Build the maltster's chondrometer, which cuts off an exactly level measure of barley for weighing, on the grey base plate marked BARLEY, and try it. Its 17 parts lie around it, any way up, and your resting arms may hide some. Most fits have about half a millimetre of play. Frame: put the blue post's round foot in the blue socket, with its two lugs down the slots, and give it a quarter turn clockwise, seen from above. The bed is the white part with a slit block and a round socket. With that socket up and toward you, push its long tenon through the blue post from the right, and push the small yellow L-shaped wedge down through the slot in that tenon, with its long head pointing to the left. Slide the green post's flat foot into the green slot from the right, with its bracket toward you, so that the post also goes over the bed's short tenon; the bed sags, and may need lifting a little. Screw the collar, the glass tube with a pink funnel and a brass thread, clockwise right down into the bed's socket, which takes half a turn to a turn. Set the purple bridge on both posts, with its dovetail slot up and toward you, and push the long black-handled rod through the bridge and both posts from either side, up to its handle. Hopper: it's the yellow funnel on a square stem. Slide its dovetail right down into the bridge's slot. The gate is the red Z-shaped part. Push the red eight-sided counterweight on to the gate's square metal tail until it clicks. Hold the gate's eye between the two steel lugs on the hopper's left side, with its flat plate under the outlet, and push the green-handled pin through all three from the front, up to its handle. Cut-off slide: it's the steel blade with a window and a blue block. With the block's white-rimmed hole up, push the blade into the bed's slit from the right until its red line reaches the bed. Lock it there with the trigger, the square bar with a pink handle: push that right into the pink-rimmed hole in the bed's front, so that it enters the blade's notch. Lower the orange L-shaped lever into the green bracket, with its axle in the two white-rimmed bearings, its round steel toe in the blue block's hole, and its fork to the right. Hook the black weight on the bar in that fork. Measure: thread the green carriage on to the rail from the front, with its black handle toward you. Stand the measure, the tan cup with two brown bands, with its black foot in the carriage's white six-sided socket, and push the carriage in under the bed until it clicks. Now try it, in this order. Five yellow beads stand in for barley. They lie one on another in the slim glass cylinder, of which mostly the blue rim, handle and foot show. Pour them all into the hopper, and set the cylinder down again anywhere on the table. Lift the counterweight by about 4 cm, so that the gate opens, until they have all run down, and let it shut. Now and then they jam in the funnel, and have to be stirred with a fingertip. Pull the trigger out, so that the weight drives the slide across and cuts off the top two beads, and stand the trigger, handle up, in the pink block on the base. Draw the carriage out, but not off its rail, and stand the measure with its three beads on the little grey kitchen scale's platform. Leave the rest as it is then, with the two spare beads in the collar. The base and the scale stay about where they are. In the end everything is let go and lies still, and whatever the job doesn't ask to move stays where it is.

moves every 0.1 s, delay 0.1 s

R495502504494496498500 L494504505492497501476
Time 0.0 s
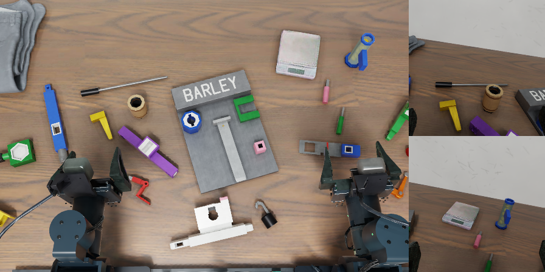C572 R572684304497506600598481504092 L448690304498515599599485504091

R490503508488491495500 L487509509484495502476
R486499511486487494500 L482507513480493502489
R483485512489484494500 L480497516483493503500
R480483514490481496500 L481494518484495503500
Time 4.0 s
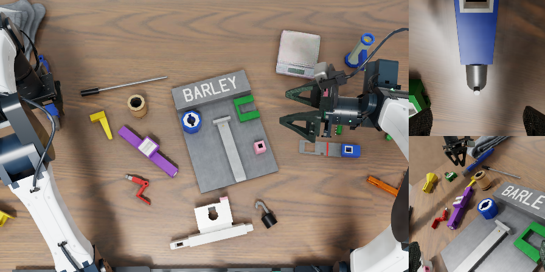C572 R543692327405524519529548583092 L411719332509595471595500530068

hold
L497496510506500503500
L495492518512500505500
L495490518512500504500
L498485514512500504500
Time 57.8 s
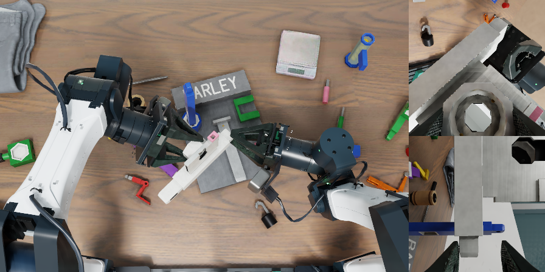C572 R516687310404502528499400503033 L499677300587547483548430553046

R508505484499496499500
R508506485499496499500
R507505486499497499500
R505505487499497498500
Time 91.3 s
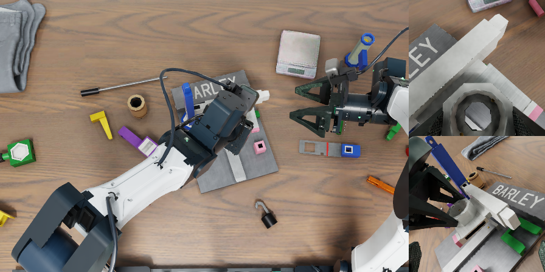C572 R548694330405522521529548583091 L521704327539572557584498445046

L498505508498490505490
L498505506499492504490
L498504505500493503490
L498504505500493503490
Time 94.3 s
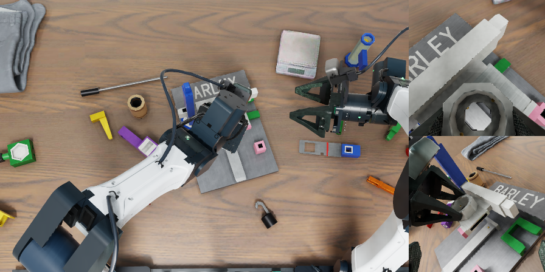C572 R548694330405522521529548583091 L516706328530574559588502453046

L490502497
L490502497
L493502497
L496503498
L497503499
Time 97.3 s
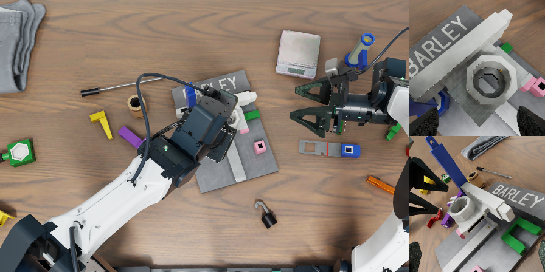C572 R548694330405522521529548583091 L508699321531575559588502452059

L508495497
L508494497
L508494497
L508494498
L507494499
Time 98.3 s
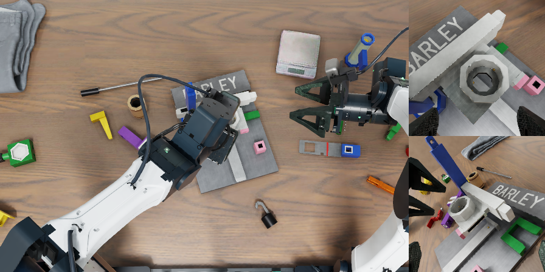C572 R548694330405522521529548583091 L510699320532575558587501451059

L502496501
hold
hold
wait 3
L486496494498493497485
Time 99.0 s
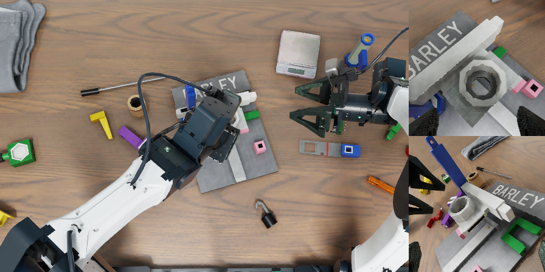C572 R548694330405522521529548583091 L510698320532574558587501451059

L473493487495486494485
L474494489495486494492
L470504489493483494500
L464514489489480495500
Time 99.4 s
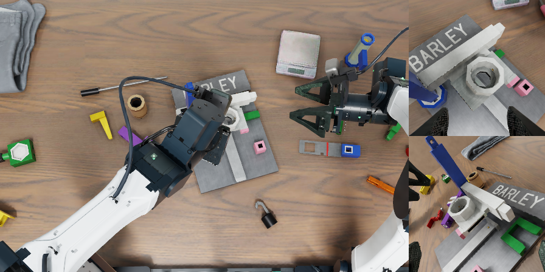C572 R548694330405522521529548583091 L506691317533573560591492460044

L459517490488476495500
L460514494489474494500
L462516497490473494500
L461518499490473495500
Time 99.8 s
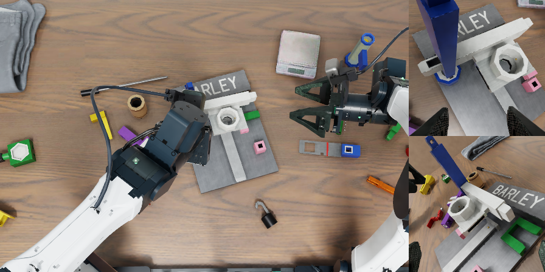C572 R548694330405522521529548583091 L496691315525577559597482482044

L462520502490472495500
L463520503490472495500
L464520505490472496500
L465521506490472496500
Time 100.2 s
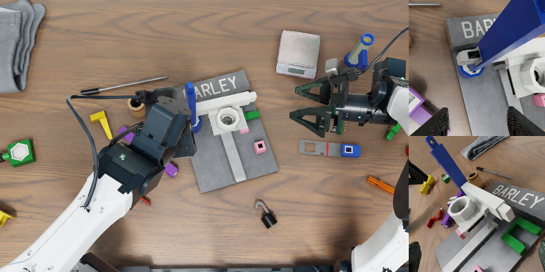C572 R548694330405522521529548583091 L487693316516581557596474510044

L467520509490472497500
L468519510490472497500
L469516513491472497500
L469514514493472497500
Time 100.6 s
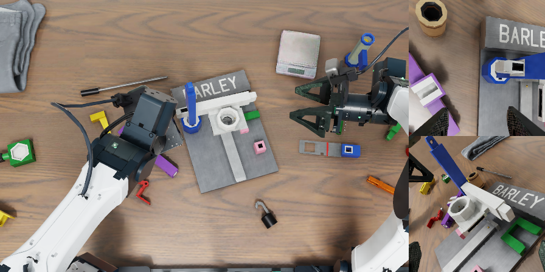C572 R548694330405522521529548583091 L478697318506586551588471537044

L470515514493472497500
L470516513492472497500
L470517513492471498500
L469517513492471498500
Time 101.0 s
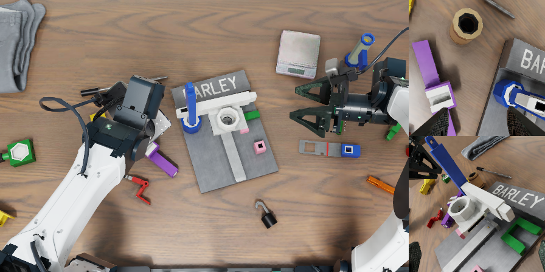C572 R548694330405522521529548583091 L470700323497590544571471564044

L469517512492471498500
L469516512492471499500
L470516512492472499500
L470517512492472500500
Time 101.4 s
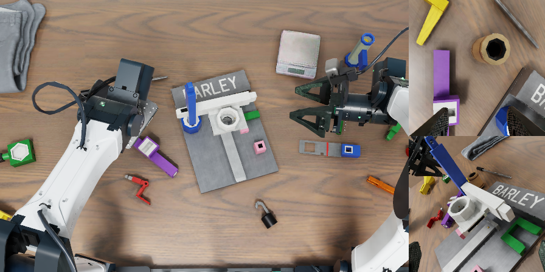C572 R548694330405522521529548583091 L462703327490593535550474583044

L469518511492472500500
L469518510491471500500
L469518509491471501500
L469518510491471502500
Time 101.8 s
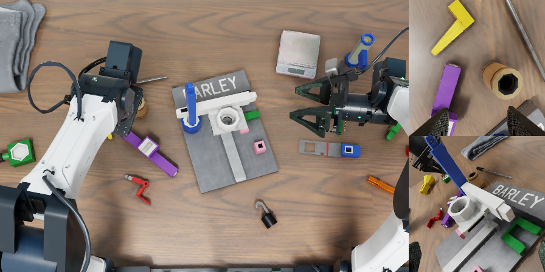C572 R548694330405522521529548583091 L456705330485596524527480594044

L470518510491472502500
L469519509491472502500
L470519509491472503500
L470520508490472504500
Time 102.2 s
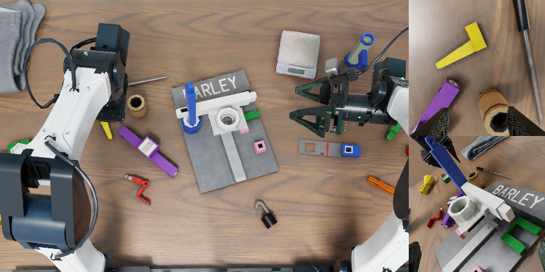C572 R548694330405522521529548583091 L448708335480598509498490599044

L472521508491474504500
L473521507492476505500
L478519504493481505500
L481519501494486504500
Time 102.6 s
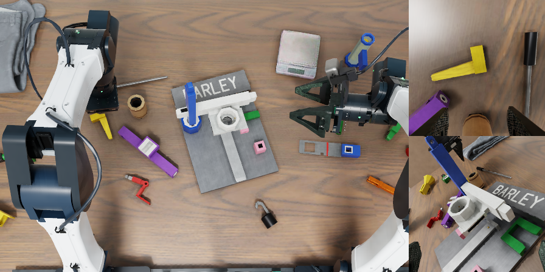C572 R548694330405522521529548583091 L443711338478598500478495597044

L483519499494489504500
L483519498493491504500
L485519497494493504500
L487520496494495504500
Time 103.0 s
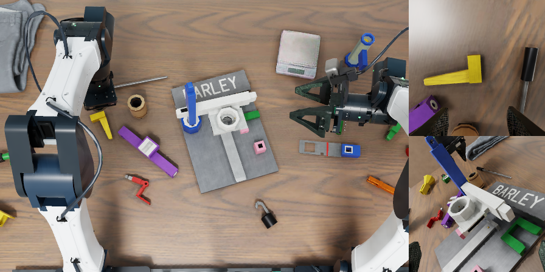C572 R548694330405522521529548583091 L440713339478597496469497595044

L487520495495496503500
L487522495495497503500
L488520495495497503500
L489519494495498503500
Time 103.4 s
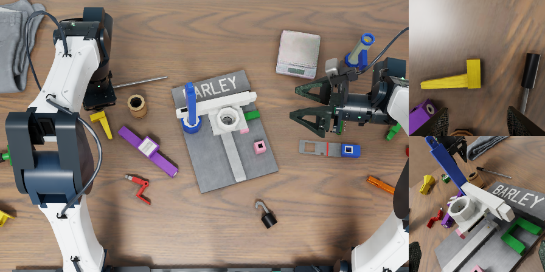C572 R548694330405522521529548583091 L439714340478597495467497594044

L490518493494498503500
L490517493494498503500
L490517493494498503500
L491517494495499503500
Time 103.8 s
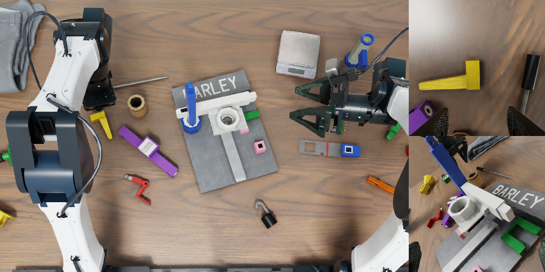C572 R548694330405522521529548583091 L439715339478597494467498594044

L492513494496499503500
L495508495497500502500
L497506495
L499505495
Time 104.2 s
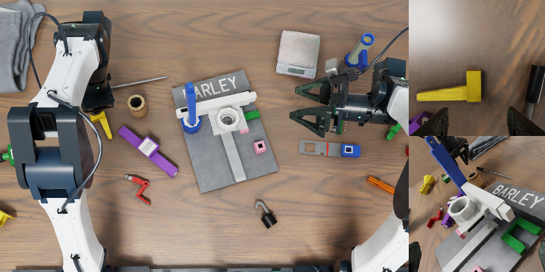C572 R548694330405522521529548583091 L437718338475596491466500594044

L500504497
L500502498
hold
hold
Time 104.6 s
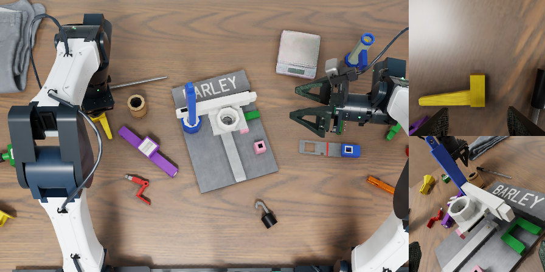C572 R548694330405522521529548583091 L437719338475596490466501594044

hold
hold
L498508500
L496517500
L495521498
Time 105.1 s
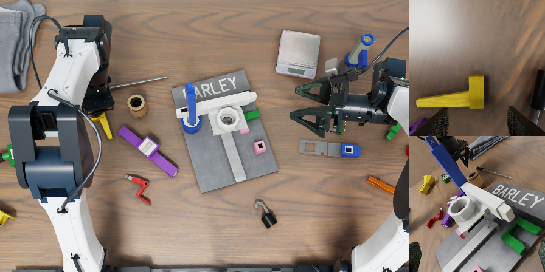C572 R548694330405522521529548583091 L436721338475596491465500594044

L496521496
L497514497
L498511497
L498510499
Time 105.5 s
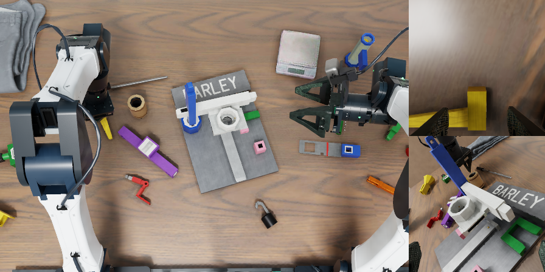C572 R548694330405522521529548583091 L435726338475596490465500594044

L498510498
L498510498
L498510498
L498508498
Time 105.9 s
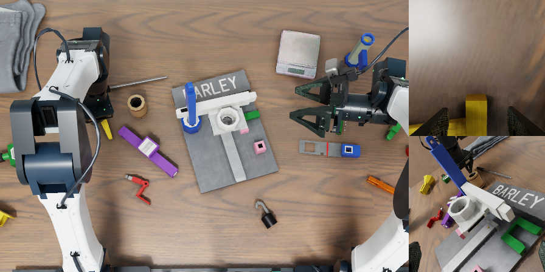C572 R548694330405522521529548583091 L434730337475596491465500594044

L499507498
L499506499
L499504499
L499503499
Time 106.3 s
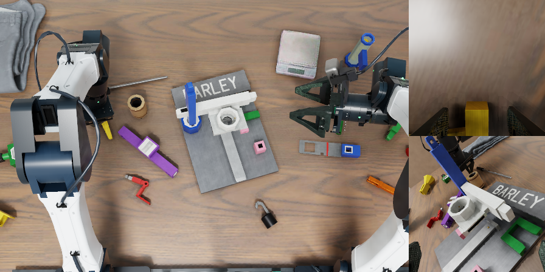C572 R548694330405522521529548583091 L434731337475596490465501594044

hold
hold
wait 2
L500501500500501499460
L500500500500500500460
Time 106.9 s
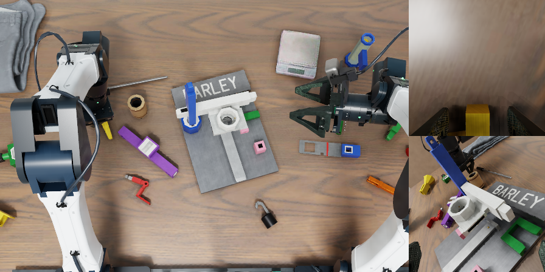C572 R548694330405522521529548583091 L434732337475596490466501594020

L501500500500500500480
L501500500500500500486
L501499500500500500486
L501499500500500500486
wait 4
L502485501502501500490
L504471501504502501490
L505462501509504504490
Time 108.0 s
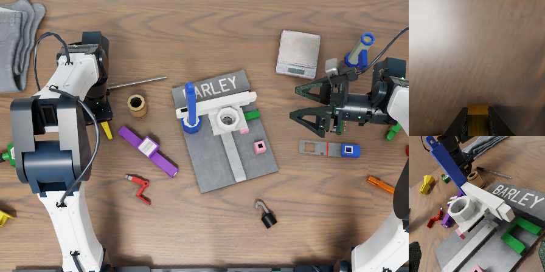C572 R548694330405522521529548583091 L434732336476596488466503594015

L506454504515506506490
L508453504520508509490
L509459503522510510490
L510464499521510511490
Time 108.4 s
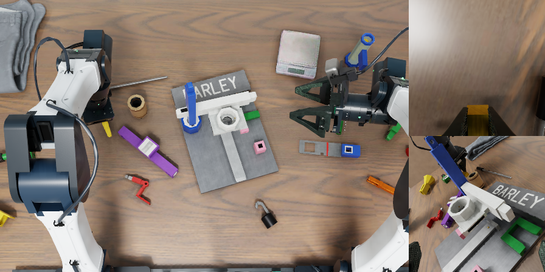C572 R548694330405522521529548583091 L437720337468594511474480594015

L510466497520510512490
L510467498521509512490
L510467498522508513490
L511467498522508512490
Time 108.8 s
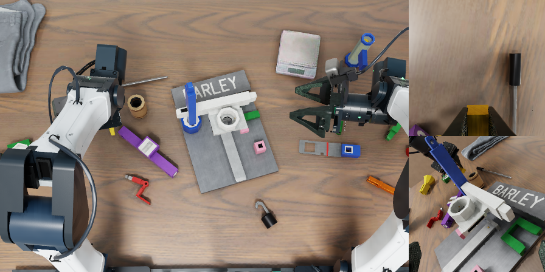C572 R548694330405522521529548583091 L441714337461586533485459590015

L512468497522507512490
L513468497522507512490
L514469497522506512490
L515470497522505511490
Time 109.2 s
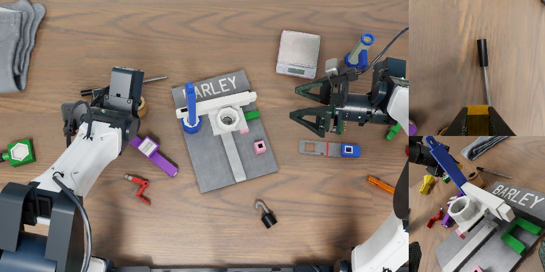C572 R548694330405522521529548583091 L448707337457568559499434575016

L516470496522504510490
L517471495523503509490
L519471494523502509490
L521471492523501508490
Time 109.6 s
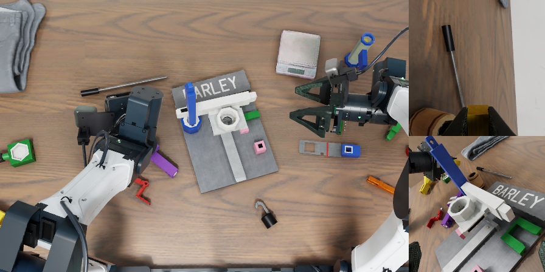C572 R548694330405522521529548583091 L455701337458550576506418557015

L522471491523500507490
L524470490523498505490
L526471489523496504490
L528476488520494502490
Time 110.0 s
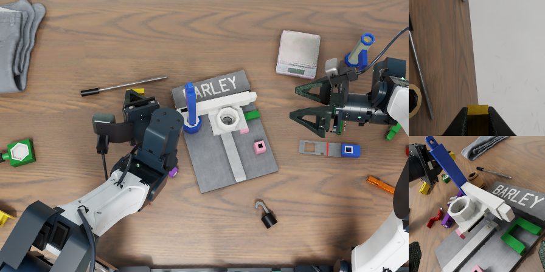C572 R548694330405522521529548583091 L466691337459523588507405529015

L528482486516493502490
L518486488511493502490
L518485489509492501490
L519483491509492499490
